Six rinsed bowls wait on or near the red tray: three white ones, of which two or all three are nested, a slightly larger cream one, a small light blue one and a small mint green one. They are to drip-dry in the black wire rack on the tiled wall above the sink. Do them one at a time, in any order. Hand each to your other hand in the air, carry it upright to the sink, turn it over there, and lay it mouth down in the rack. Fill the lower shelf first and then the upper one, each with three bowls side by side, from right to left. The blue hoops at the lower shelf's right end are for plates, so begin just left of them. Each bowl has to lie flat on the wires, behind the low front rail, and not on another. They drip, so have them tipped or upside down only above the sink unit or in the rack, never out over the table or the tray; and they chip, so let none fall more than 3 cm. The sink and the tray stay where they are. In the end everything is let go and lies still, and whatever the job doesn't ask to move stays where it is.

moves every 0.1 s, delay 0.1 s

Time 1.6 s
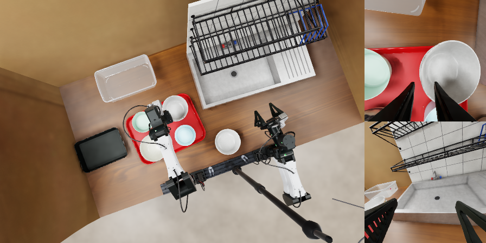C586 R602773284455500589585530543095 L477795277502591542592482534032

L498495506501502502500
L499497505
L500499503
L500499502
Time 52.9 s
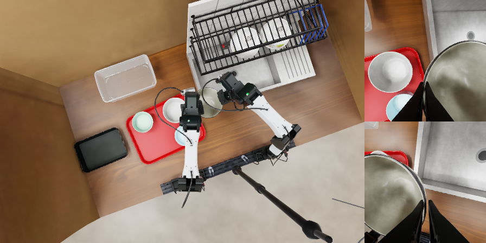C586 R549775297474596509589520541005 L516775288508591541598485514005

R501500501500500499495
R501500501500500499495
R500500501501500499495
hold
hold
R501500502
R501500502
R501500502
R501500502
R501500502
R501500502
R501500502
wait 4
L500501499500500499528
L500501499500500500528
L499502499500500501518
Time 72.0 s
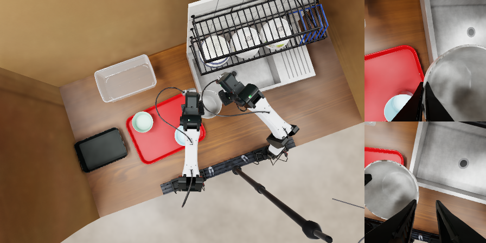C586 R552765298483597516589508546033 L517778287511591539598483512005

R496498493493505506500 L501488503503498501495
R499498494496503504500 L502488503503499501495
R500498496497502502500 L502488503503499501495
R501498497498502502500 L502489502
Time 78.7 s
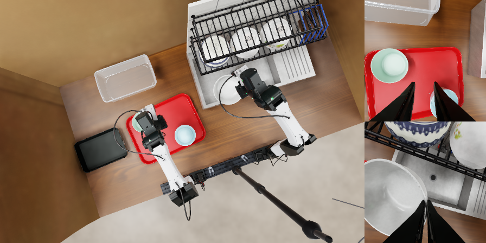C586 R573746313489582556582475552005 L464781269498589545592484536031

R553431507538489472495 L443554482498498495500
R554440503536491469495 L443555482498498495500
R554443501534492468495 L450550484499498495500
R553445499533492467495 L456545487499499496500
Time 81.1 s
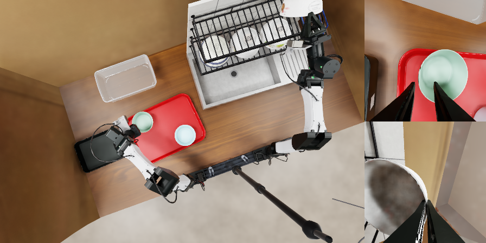C586 R613687358462454580511412455005 L434805260499590544587479545031

R500499507
R500500507
R500500507
R501502506
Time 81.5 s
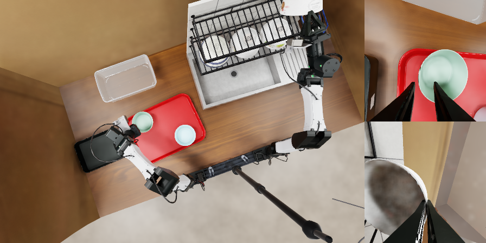C586 R613686358463453580511412454005 L434805260499590544587479545031

R501501504
hold
hold
hold
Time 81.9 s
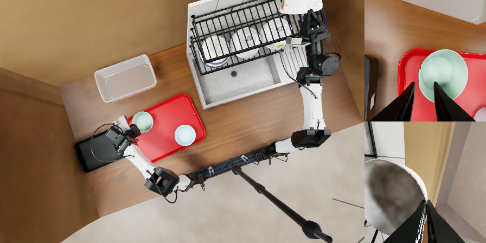C586 R613687359464453581510412454005 L434805260499590544587479545031

hold
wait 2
R500504498500500500508
R501508497
R502514493497500499500
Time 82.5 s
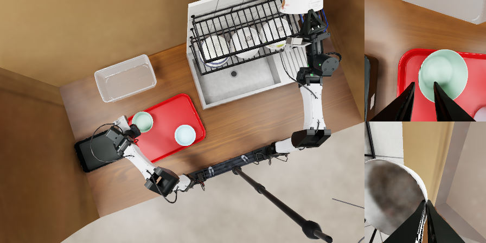C586 R613685358464451579510413451005 L434805260499590544587479545031

R503522491494500499500
R504522487492500499500
R504520483492500499500
R504524485490499499500
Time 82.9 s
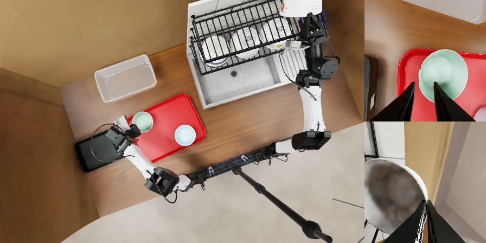C586 R613688355464453580509412453005 L434805260499590544587479545031

R505529487489499498500
R505533489488499498500
R505538492487499498500
R504542494487498499500
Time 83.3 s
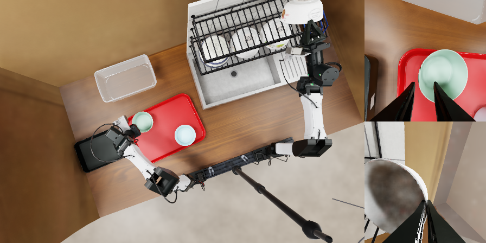C586 R614688349464455582508411454006 L434805260499590544587479545031

R504545496487498499500
R504548499487497499500
R503550502487497499500
R502550504488497499508
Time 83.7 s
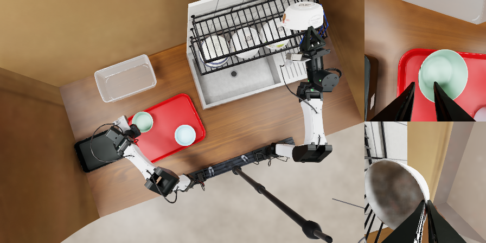C586 R615690345465456582507411455007 L434805260499590544587479545031

R502551506487497500500
R502548508487497500500
R501546510487496500500
R501544512487496500500
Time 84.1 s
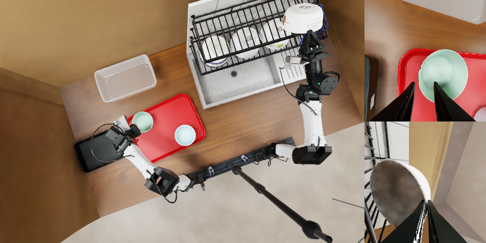C586 R615692343465455582507411454007 L434805260499590544587479545031

R501544512486497500500
R501544512486497500500
R501543512487497500500
R500540512488497500500
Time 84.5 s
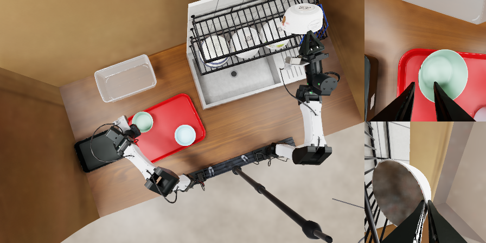C586 R616694343464456583506411455008 L434805260499590544587479545031

R499534512489497501500
R499525509492498501508
R499517507494498501500
R499509505497499501500
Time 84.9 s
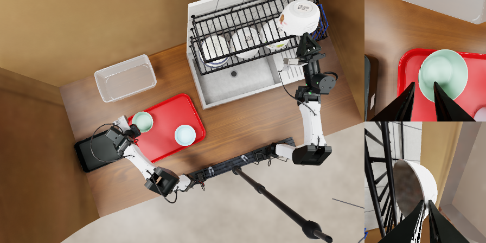C586 R616703346463465586507406465010 L434805260499590544587479545031

R500497500
R500488495504501500500
R501485494505501500500
R501484494505501500500
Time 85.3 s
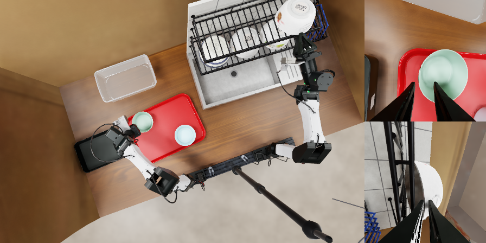C586 R615707348462469587508405469010 L434805260499590544587479545031

R501485494505501500500
R501485494505501500500
R501486494504501499500
R501488495503501499500
R501488495503501499500
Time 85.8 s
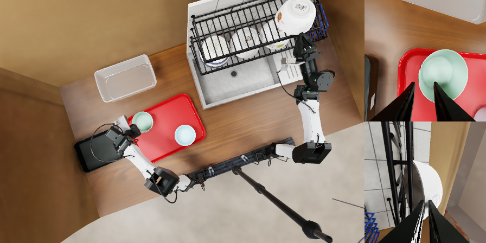C586 R615707347462468586508405468009 L434805260499590544587479545031

R501494493498501498518
R500501491493501497518
R501505485489501496510
R501512484485500495500
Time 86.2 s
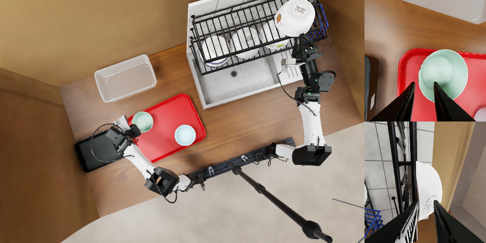C586 R615710346462478590508403479026 L434805260499590544587479545031

R503504475484500494500
R504491467486499493500
R502468475488498492500
R499454487487498492500
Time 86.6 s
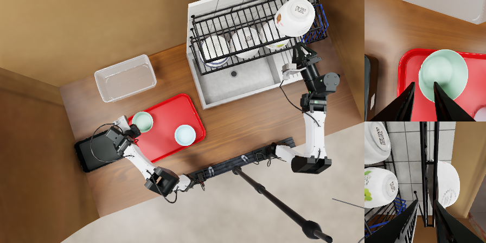C586 R617714338463506593504400508027 L434805260499590544587479545031

R497457499490497493500
R497473508492498494500
R498495512494498495500
R499503510497498497500
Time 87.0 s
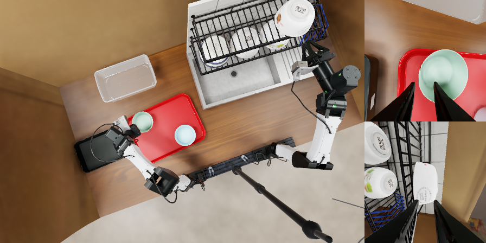C586 R618701337463517591499402519027 L434805260499590544587479545031

R497505506499498498500
R497504504
R498504504
R497504504
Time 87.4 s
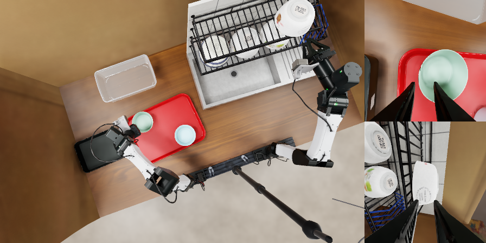C586 R618701337463518591498402519027 L434805260499590544587479545031

R498504504
R498504503
R498502501
R498500499
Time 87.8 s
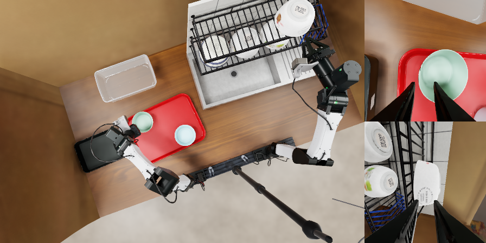C586 R618702339463519591497402519027 L434805260499590544587479545031

R498500499
R498500499
R498499499
R498499499
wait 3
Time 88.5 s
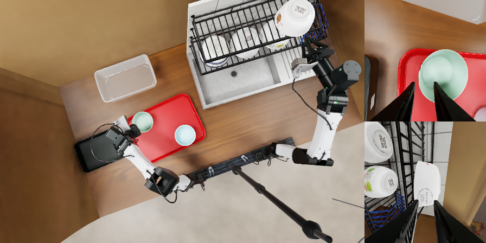C586 R617702338462519590497402519027 L434805260499590544587479545031

hold
R497501507 L498507502
R493503513 L496515504
R493505522 L496523505
R496506527 L499528503
R499504529 L503527501
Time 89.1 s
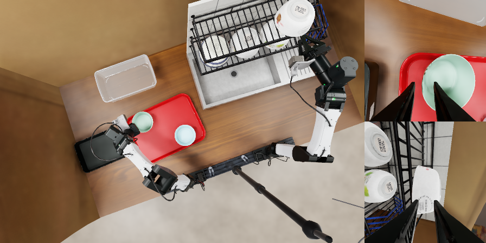C586 R613703343459519589496402520027 L431810262497589546587480545031

R500503529500504500500 L505524500
R501501526501504500500 L505515500
R502501523501504500500 L505509499
R504501516500504500500 L505505499
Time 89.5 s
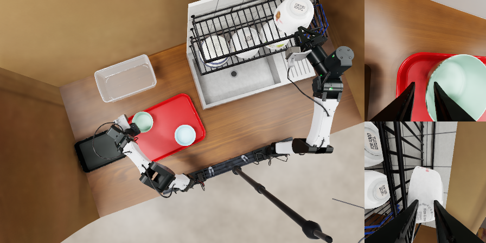C586 R611704351458520589496402520027 L431815262498589545587480545031

R505500509500504500500 L505504500
R505499505501504500500 L505504500
R505500503500503500500 L505504500
R505501503500503500500 L504503499
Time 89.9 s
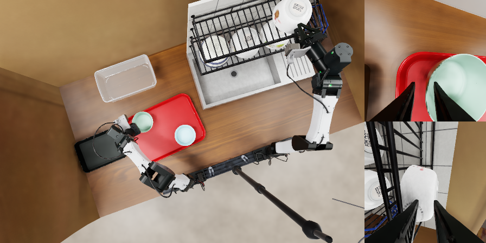C586 R611704353459519589496402519027 L432815262498589545587480545031

R505501503500503500500 L502502499
R505501503500503500500
R504501503
R503501502
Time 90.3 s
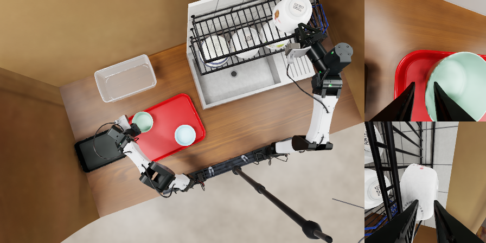C586 R612704353461519590496402519027 L432816261498590544587479545031

R502502502
R501502501
R500502501
R500503501
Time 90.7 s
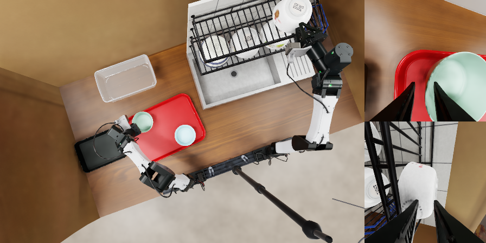C586 R613704353462519590496402519027 L432816261498590544587479545031

R500503501
R500503501
R500503501
R500503501
R500503501
R500503501
R503501491499500500507 L500500500500500500469
R505499482499500500506 L500500501500500500469
R508498459498501501500 L500500501500500500490
R511490436499502502500 L500500500
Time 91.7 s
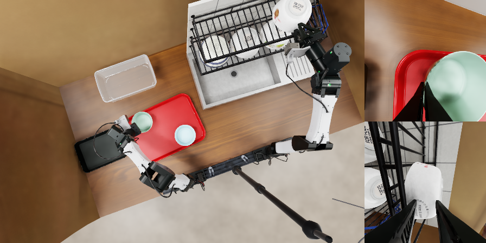C586 R613707351462521590497402522032 L432816261498590544587479545004

R499503424491508506500
R485518424484512510500
R470532437476518514500 L500490501
R466539450473524516500 L501480500
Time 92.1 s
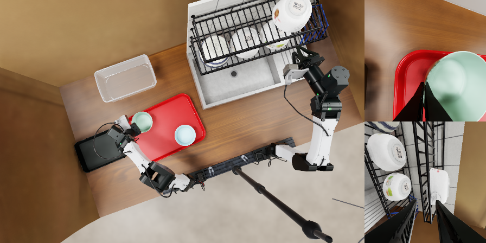C586 R607713326466535587505408539032 L432816261498590544587479545004

R465542466471529517500 L505458502
R468543475469533517500 L506436506501500503497
R468539481470535517500 L517422517505502506497
R466531486473537518500 L529415524508504509497
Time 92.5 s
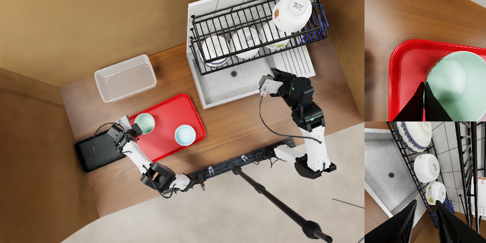C586 R590732314479566572525432569032 L437808260504592538586477546004

R463526484475537520500 L550430527507506507497
R460524483476536521500 L563447527506507505497
R456525482475535522500 L572461524504507503497
R452528481474534523500 L576469519502506501497
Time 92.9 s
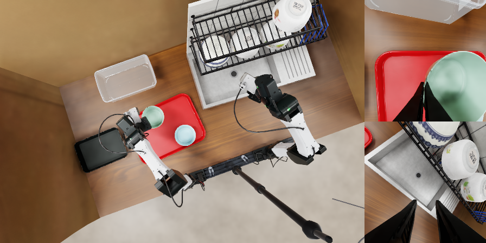C586 R576745307491585551555461574032 L457792270503590542591480535004

R448530479472533523500 L575471517502505500497
R444532476470531524500 L574471517502505501497
R445530475471529523500 L574470516502504501497
R448528474471526522500 L573470516502504500497
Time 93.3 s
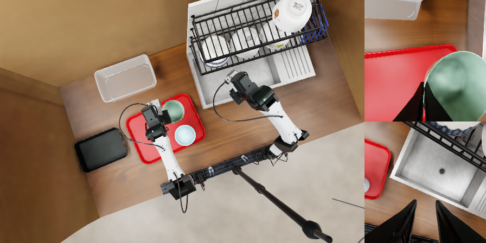C586 R560759302488595528581493559032 L483787278508591541595481525004

R459517476477520518500 L571468517503504500497
R468509480482515515500 L569463521505503501497
R479498487490509511500 L562463522506503501497
R487494491495504508500 L555469520505502501497
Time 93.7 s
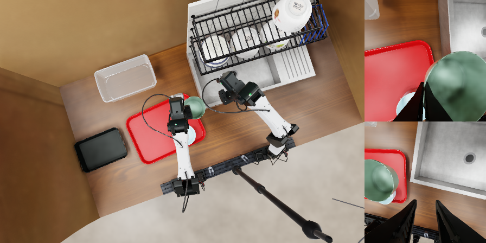C586 R551766297480597511590513541032 L510781284512591540597481514004

R491493494497501505500 L537479515
R493493495499500504500 L525485511502499500497
R494493496499499503500 L510487506
R495493495499498503500 L503487504502498500497
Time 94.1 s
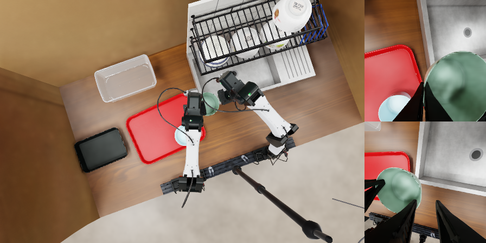C586 R550766296478597510591516539032 L520778288513591540597481512004

R496494496500498503500 L500487503
R498497497 L500487503
R500498498 L501488503
R500498499 L501488503
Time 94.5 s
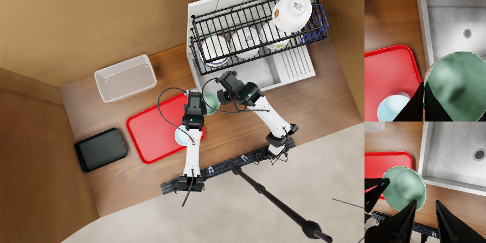C586 R548765295476597509590518539032 L520778288512591540597481514004

R501498499 L501490502
R501498500 L501494501
R501498500 L500497500
R501498500 L500497500
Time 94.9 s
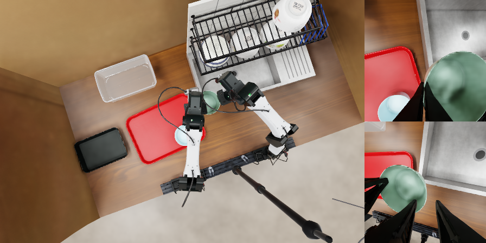C586 R548765295476597509590519539032 L520776288512590541597481514004

R501498499 L500498500
R501498499
R502498499
R502498499
R500505499
R498511499501500502500
